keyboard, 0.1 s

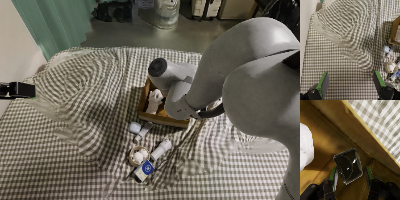R 140 783 529, 34 90 27, 78 -43 46, 59. L -332 408 286, -2 87 50, 100 0 5, 88. Camera 834, 0 83 55, 100 0 0

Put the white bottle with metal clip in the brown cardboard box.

-
